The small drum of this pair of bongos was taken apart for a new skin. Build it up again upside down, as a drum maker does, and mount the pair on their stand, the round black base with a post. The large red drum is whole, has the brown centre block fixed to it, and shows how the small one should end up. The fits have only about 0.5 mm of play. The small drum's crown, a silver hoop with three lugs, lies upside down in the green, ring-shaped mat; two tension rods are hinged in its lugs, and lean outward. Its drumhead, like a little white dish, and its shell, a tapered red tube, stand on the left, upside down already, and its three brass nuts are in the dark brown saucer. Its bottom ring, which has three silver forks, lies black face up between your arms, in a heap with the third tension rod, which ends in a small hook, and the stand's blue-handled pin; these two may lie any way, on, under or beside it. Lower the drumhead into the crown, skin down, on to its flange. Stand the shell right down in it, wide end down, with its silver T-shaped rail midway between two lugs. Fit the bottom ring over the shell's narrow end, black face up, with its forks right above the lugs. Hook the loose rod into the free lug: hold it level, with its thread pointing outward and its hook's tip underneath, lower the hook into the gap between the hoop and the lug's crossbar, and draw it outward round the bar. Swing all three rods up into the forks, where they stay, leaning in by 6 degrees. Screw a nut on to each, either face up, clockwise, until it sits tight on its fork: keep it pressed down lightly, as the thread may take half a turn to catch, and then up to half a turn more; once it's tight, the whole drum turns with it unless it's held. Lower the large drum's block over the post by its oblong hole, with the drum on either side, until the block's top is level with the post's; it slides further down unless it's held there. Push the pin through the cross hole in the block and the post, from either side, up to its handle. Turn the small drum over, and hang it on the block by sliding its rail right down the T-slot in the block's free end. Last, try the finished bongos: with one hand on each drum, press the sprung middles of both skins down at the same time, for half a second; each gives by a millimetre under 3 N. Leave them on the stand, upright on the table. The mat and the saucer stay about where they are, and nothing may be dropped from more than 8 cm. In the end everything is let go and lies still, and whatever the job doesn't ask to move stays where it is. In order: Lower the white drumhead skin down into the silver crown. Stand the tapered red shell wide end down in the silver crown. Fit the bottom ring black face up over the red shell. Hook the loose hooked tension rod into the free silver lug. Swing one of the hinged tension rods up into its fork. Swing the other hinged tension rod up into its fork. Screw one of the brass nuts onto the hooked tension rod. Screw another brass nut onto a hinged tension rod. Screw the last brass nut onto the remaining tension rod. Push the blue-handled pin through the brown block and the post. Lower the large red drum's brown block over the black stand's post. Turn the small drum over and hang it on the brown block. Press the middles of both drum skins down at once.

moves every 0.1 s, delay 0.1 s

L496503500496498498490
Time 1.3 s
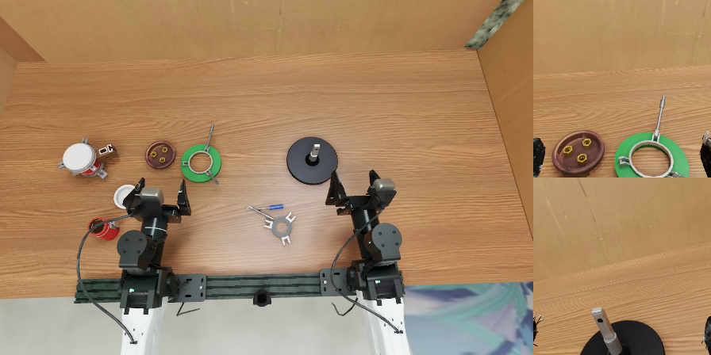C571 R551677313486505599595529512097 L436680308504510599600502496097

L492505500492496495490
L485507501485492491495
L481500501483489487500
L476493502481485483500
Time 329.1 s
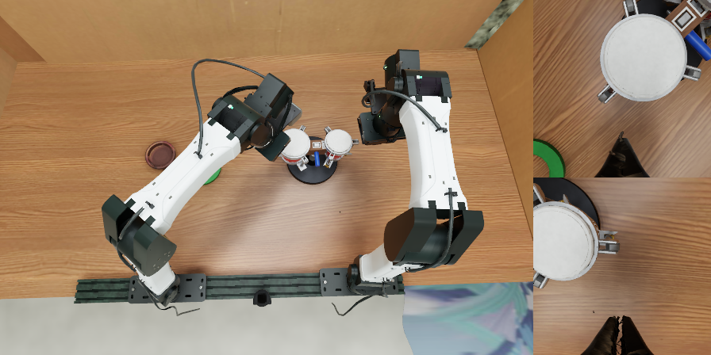C571 R563673332499599510599500512000 L503673330524593527574500433000

R500497502
R500497502
R501498501
hold
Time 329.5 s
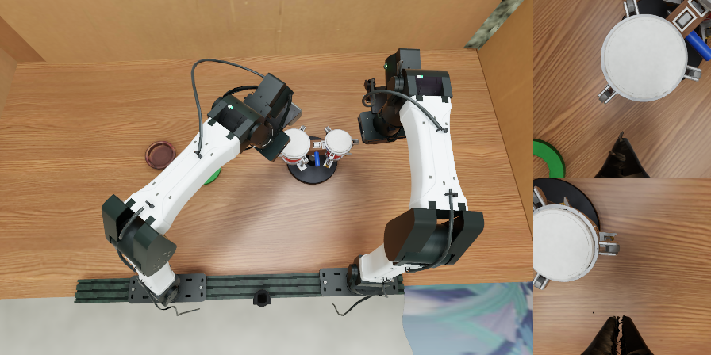C571 R563673333499599511599500512000 L503673330524593527574500433000

hold
hold
hold
hold
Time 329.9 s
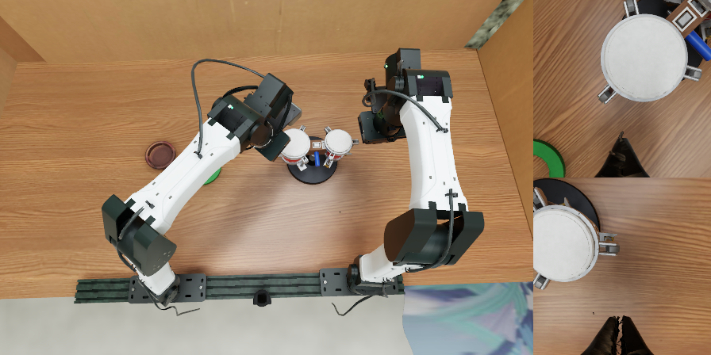C571 R563673333499599512599500512000 L503673330524593527574500433000

hold
hold
hold
hold
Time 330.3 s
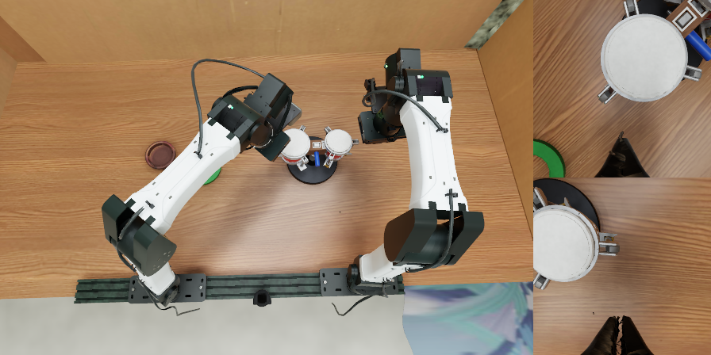C571 R563673333499599512599500512000 L503673330524593527574500433000

hold
hold
hold
hold
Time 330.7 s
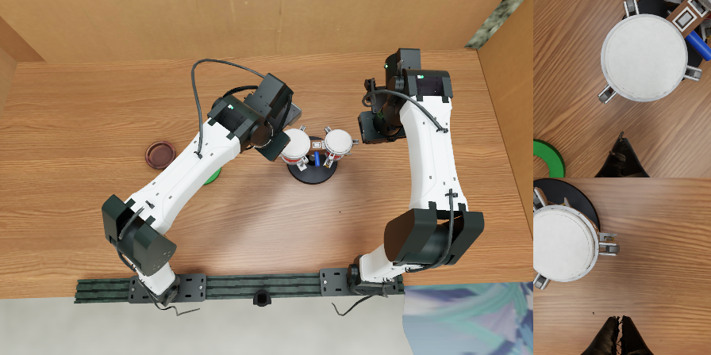C571 R563673333499599512599500512000 L503673330524593527574500433000

done
